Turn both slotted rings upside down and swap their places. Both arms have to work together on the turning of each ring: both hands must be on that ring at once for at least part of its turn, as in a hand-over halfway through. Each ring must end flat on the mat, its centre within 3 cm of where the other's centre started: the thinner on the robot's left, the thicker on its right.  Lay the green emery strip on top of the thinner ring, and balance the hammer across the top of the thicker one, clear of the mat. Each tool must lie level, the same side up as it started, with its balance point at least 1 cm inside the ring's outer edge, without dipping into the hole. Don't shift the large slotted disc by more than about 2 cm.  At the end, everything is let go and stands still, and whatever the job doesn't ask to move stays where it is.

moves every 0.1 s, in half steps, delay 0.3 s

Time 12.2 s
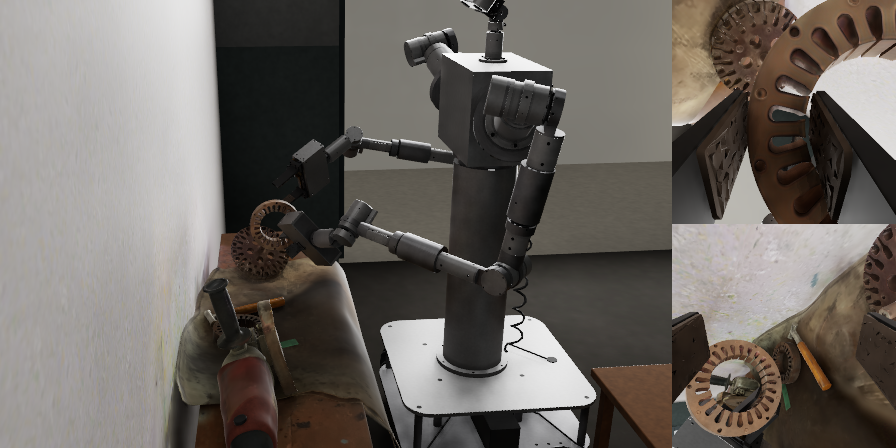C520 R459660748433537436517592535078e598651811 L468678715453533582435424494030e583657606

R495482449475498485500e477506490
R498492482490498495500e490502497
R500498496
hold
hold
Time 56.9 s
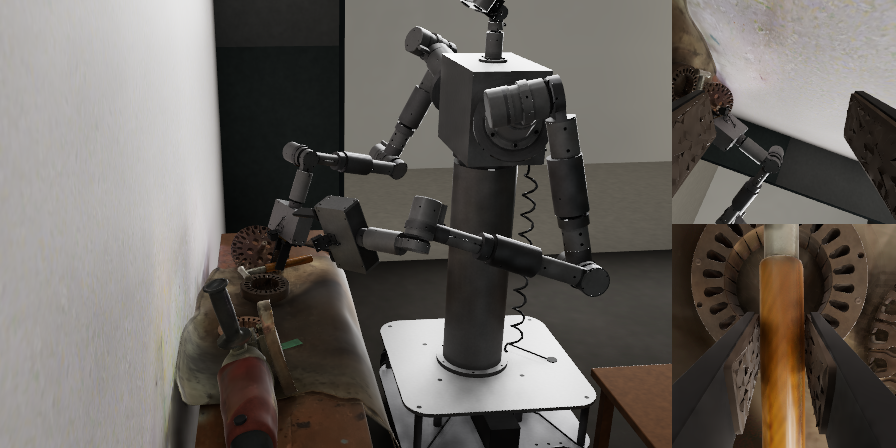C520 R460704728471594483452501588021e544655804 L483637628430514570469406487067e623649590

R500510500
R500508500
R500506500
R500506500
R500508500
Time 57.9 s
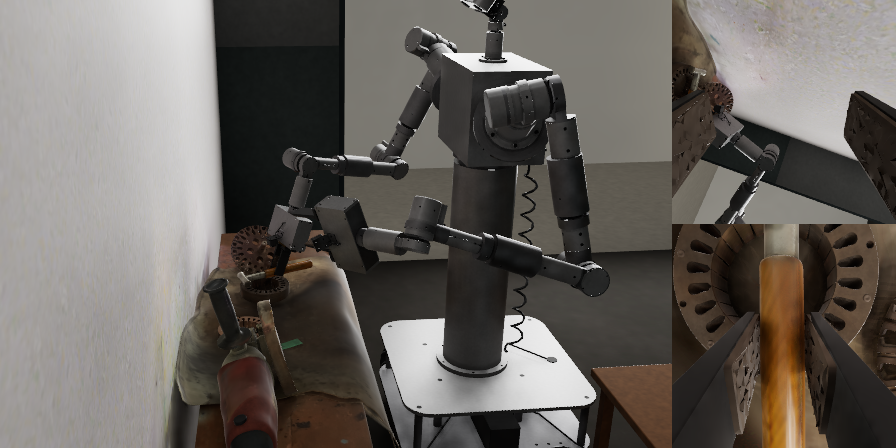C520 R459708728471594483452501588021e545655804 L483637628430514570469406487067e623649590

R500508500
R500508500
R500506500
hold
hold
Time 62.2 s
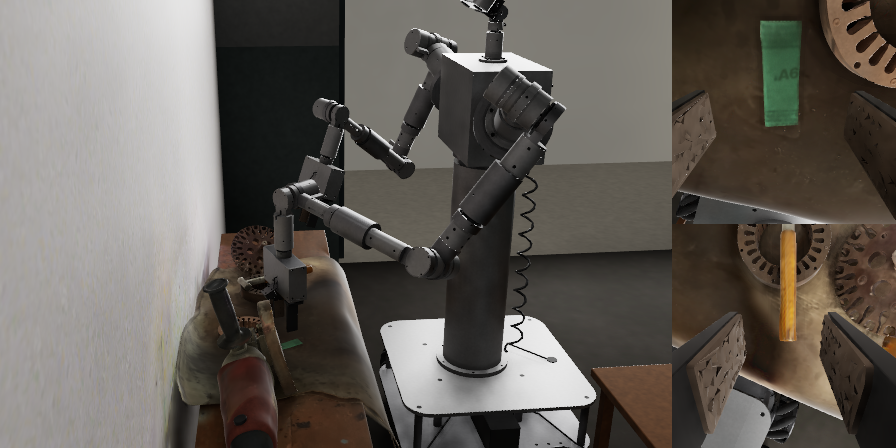C520 R480676739470594483451500587039e550656810 L470707652500600501454499589067e543645599

hold
L498524502e504502500
L496568502e510506505
L498574500e512506505
L502536498e508504503
L500506500
L500500500
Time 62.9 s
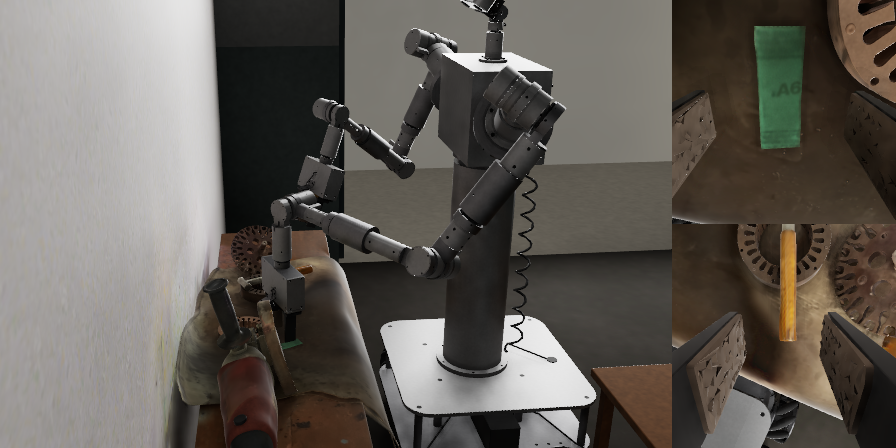C520 R480676739470594483451500587039e550656810 L470715652500600500454500589067e544645600

hold
hold
L500500500500500500478
L500500500500500500478
L500502500500500500493
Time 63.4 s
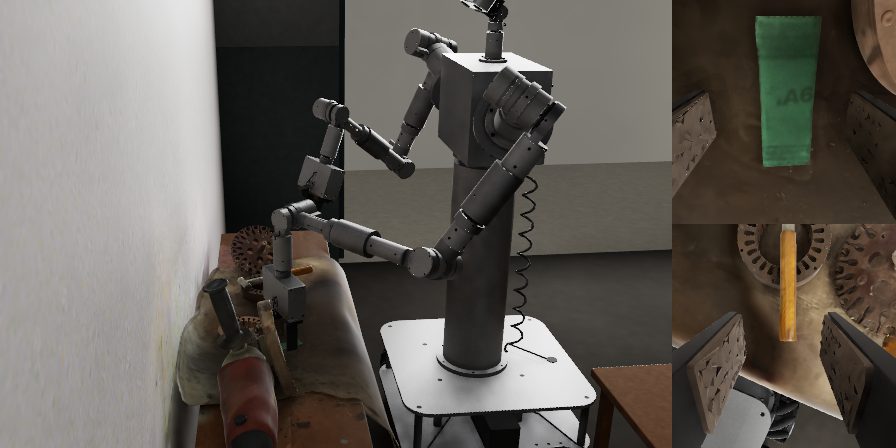C520 R480676739470594483451500587039e550656810 L470719652500600500454500589067e545646600

hold
hold
hold
L500502502
L498502502
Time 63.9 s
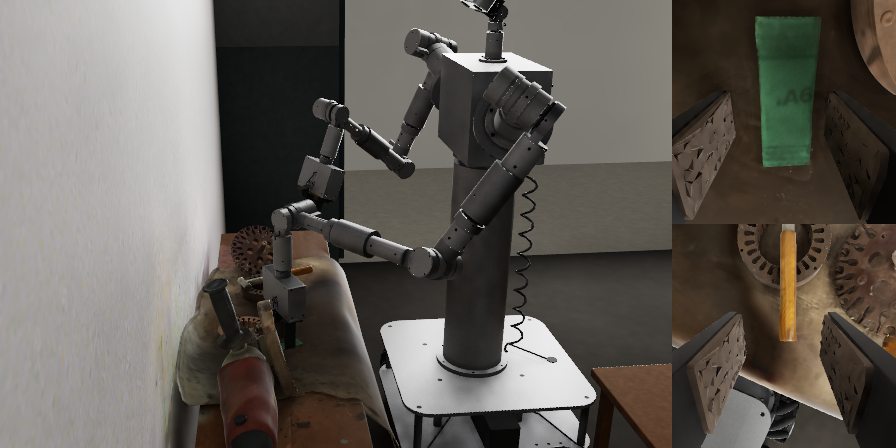C520 R480676739470594483451500587039e550656810 L470719652500600500454500589046e545646600

L498502502
L498504504
L500506504
L500504502
L500504502
L500504500
L500504500
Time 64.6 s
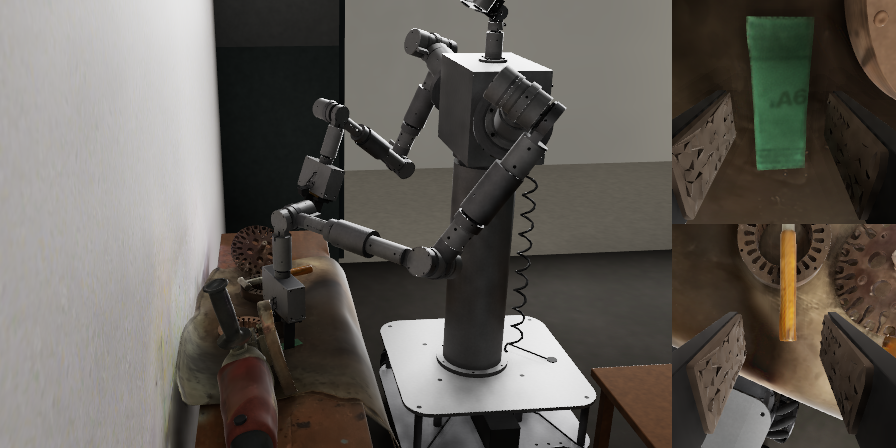C520 R480676739470594483451500587039e550656810 L470719652500600500454500589046e544646601

L500506500
L500506500
L500504502
L500504500
L500506500
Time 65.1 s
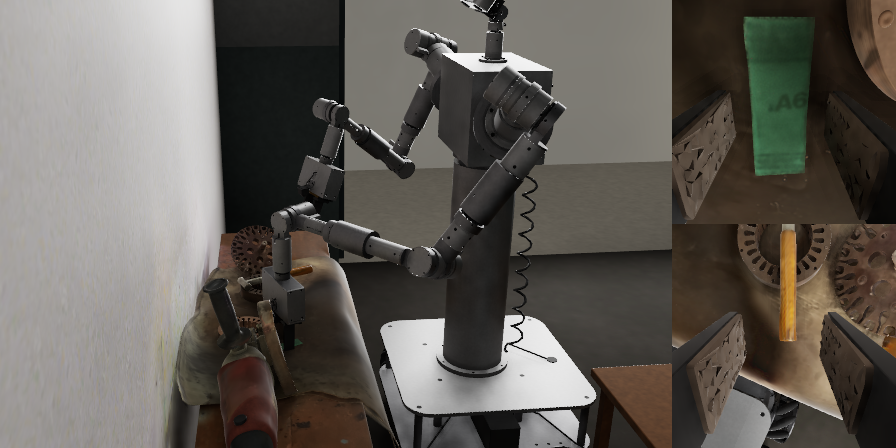C520 R480676739470594483451500587039e550656810 L470720652500600500454500589046e544646601

L500506500
L500504502
L500500500
L500500500
hold
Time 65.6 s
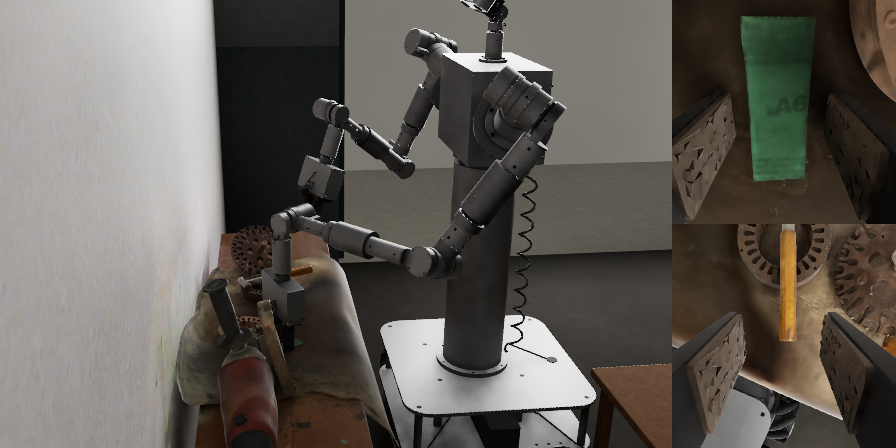C520 R480676739470594483451500587039e550656810 L469721652500600500454500589046e544646601

hold
L500500500500500500480
L500500500500500500480
L500500500500500500494
hold
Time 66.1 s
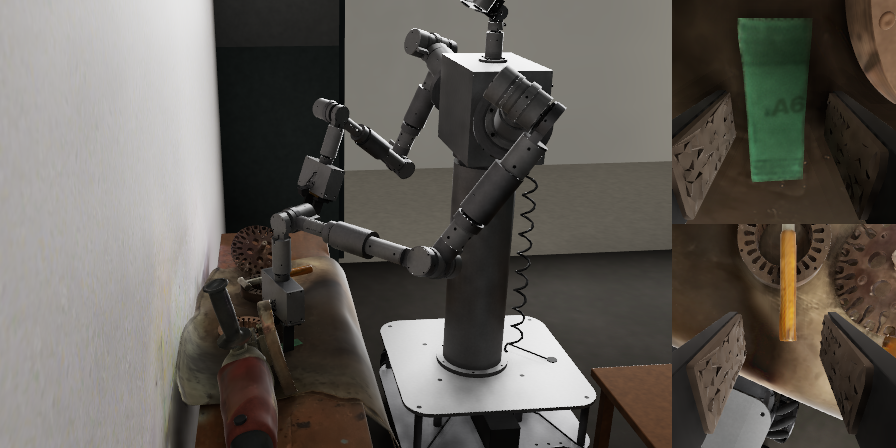C520 R480676739470594483451500587039e550656810 L469721653500600500454500589039e544646601

hold
hold
L500500500500500500506
L500504500
L500506500
hold
L500500500
hold
L500500500
L502498498
L502496498
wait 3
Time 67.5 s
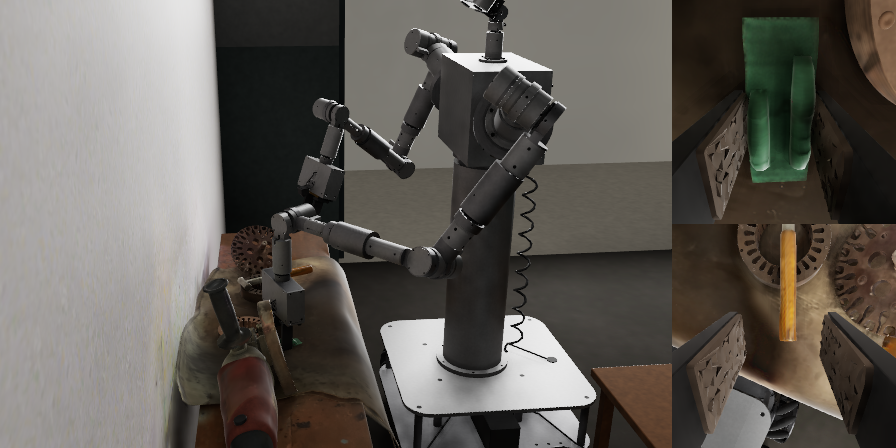C520 R480676739470594483451500587039e550656810 L469721653499600500454499589030e544646601

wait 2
L500490500
L500480500
L500458500
L500438500
L498442500
L498450502
L498472500
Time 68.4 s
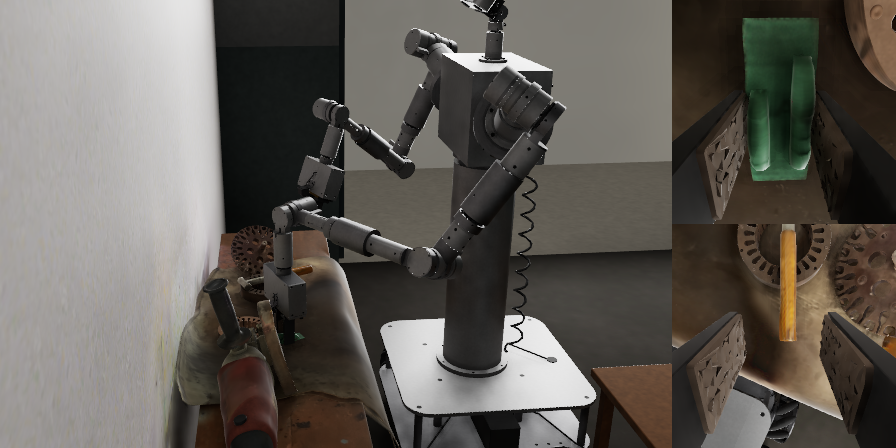C520 R480676739470594483451500587039e550656810 L470715652500600500455500589030e544645600

L498494500
hold
hold
hold
L486500503500494500500e491496509
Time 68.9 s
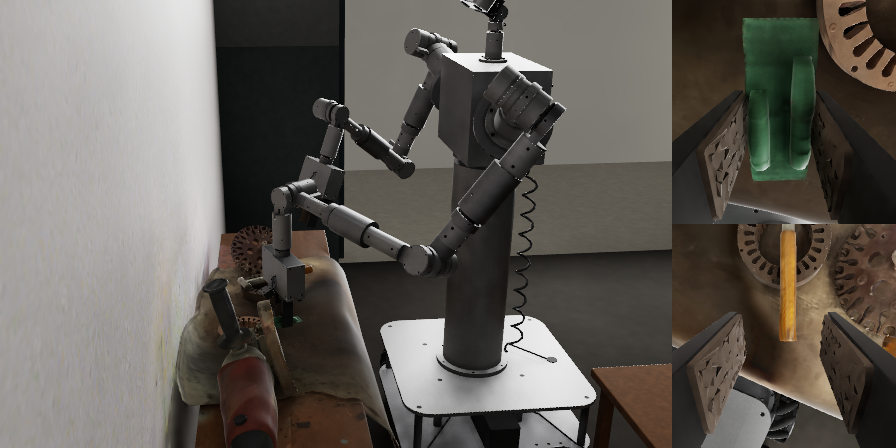C520 R480676739470594483451500587039e550656810 L470706653500600500455500589030e541644601

L453502511500484502500e471484529
L421500524500472502500e451470549
L416498536500468500500e441460562
L430498535500474500500e452462559
L457496528502484500500e470474539
L484496514e488490515
L496498504
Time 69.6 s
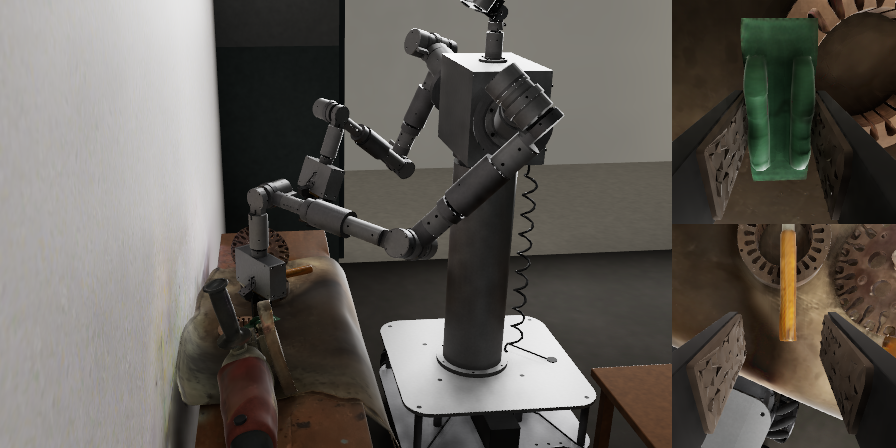C520 R480676739470594483451500587039e550656810 L455708657500600500437500578030e533639609

hold
hold
hold
hold
L502506496
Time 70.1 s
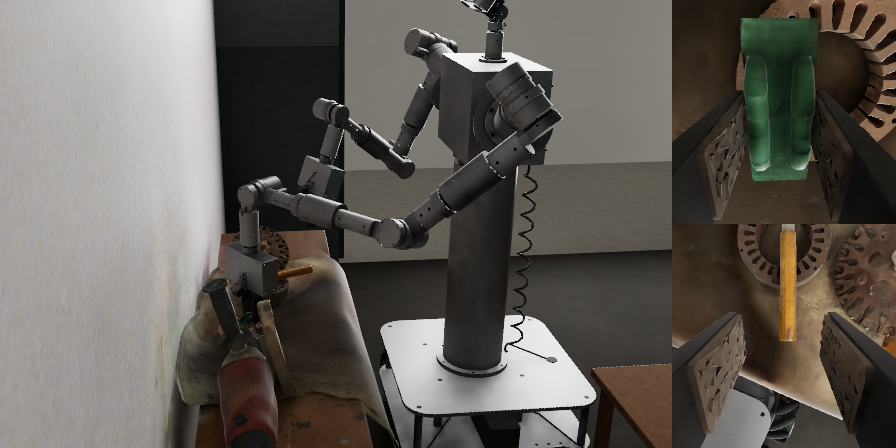C520 R480676739470594483451500587039e550656810 L451707659500600500433500574030e530636614

L505512494
L507514495
L505512494
L505510494
L505510494
L503510494
L502508498
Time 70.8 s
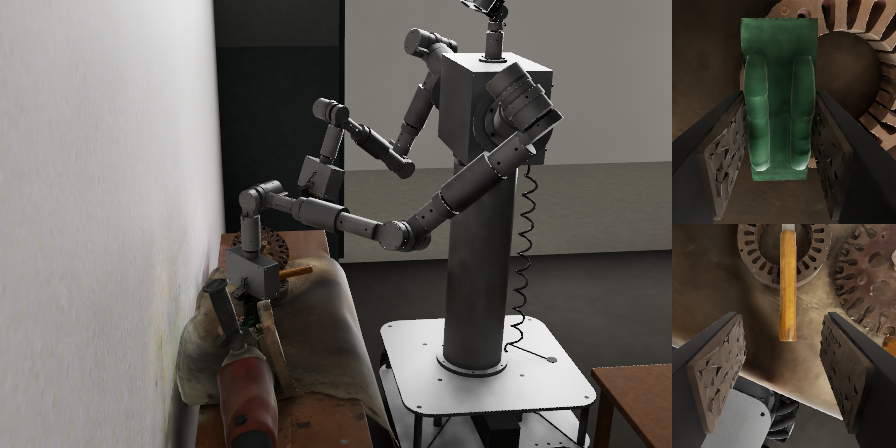C520 R480676739470594483451500587039e550656810 L452710658500600501433499574030e531637613

L500506500
L500508500
L500506500
L500506500
L500506500
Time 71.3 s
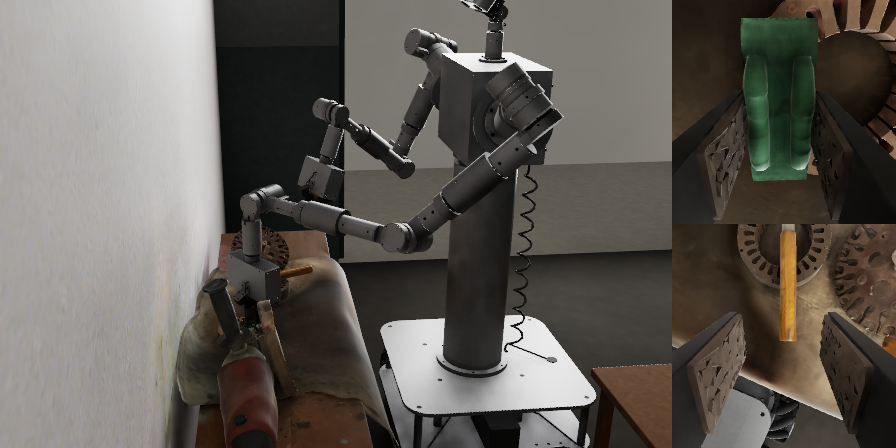C520 R480676739470594483451500587039e550656810 L452712658500600501433499574030e532637613

L500504500
L500504500
L500504500
L500504500
L500506500
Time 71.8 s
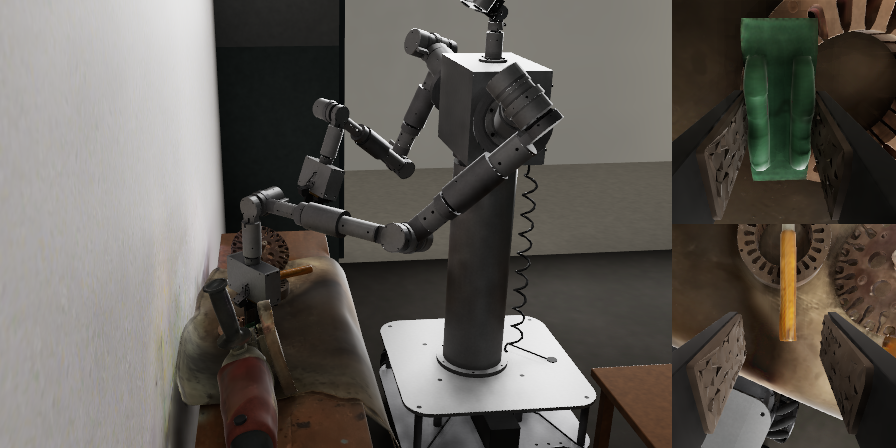C520 R480676739470594483451500587039e550656810 L452713658500600501433499574030e532637613

L500506500
L500504500
L500504500
L500506500
L500504500
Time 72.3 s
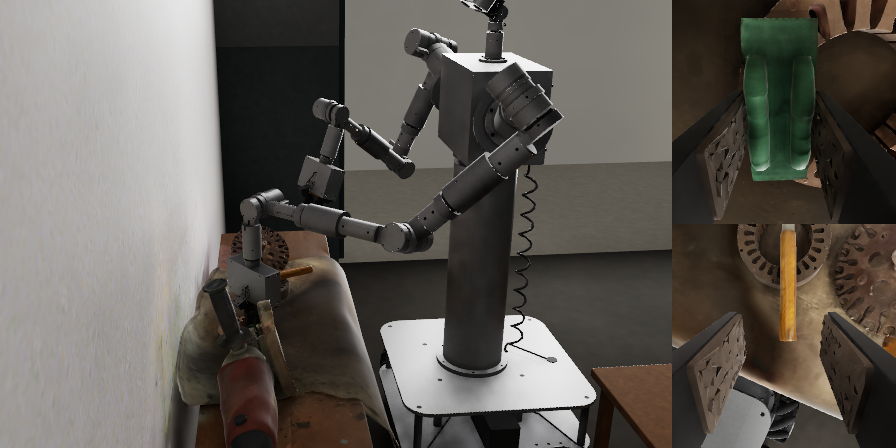C520 R480676739470594483451500587039e550656810 L452715658500600501433499574030e532637613

hold
hold
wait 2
L500500500500500500515
L500500500500500500515
L500486500
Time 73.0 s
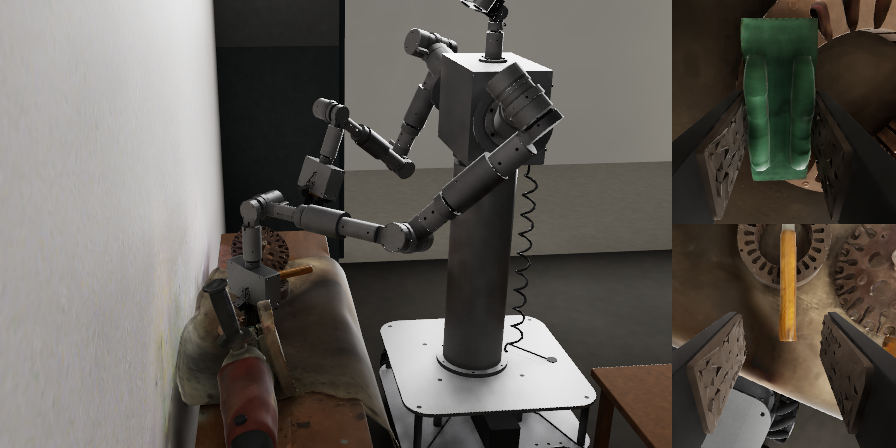C520 R480676739470594483451500587039e550656810 L452715658500600501433499574030e532637613

L500476500
L500454500
L500436500
L517428494
L533424489
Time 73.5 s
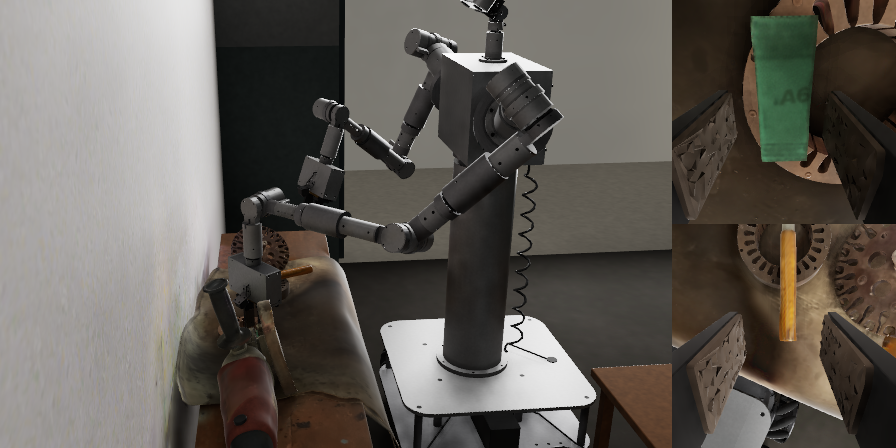C520 R480676739470594483451500587039e550656810 L453711657500600500433500574044e532638612

L554432483
L571440477
L571446477
L565450479
L548464483
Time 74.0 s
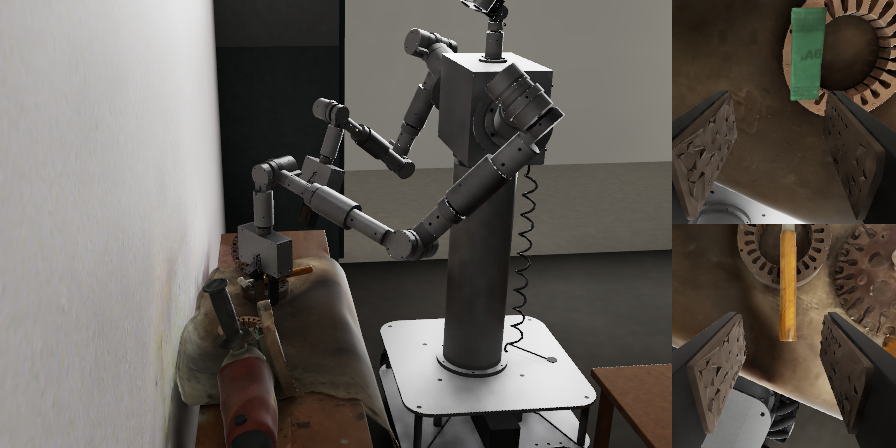C520 R480676739470594483451500587039e550656810 L461692655500600501433499574044e535640609

L533476489
L517488496
hold
hold
hold
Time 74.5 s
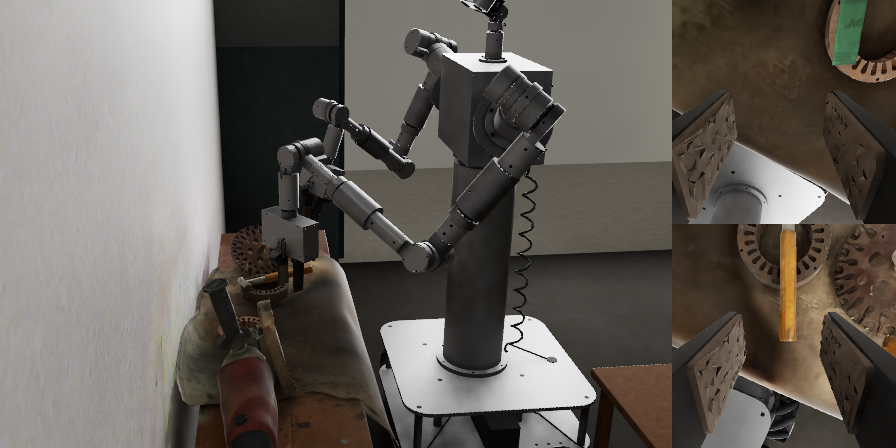C520 R480676739470594483451500587039e550656810 L475682651500600501433499574044e543645606

hold
hold
hold
hold
hold
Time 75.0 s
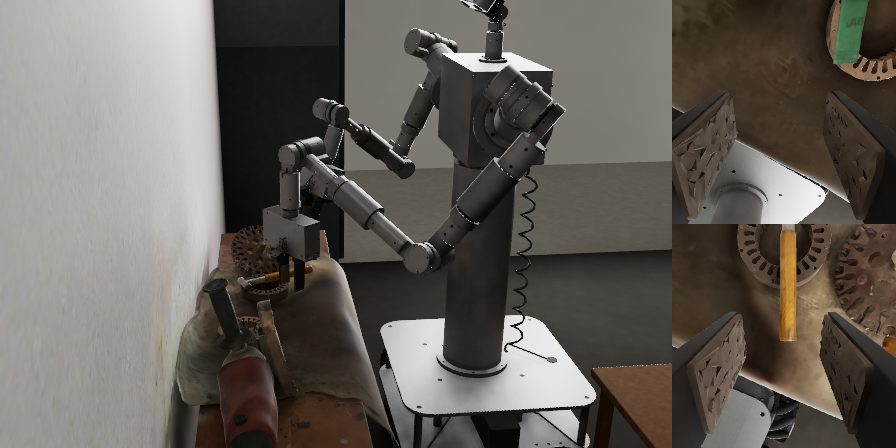C520 R480676739470594483451500587039e550656810 L475682651500600501433499574044e543645606

hold
hold
hold
hold
hold
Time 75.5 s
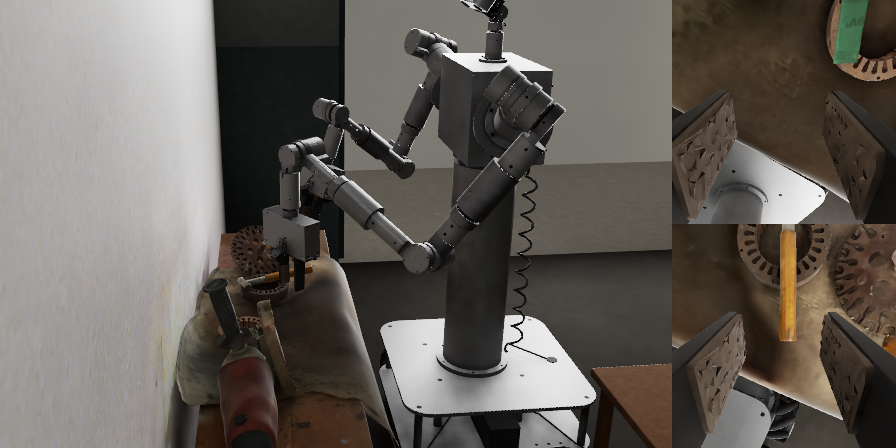C520 R480676739470594483451500587039e550656810 L475682651500600501433499574044e543645606

done
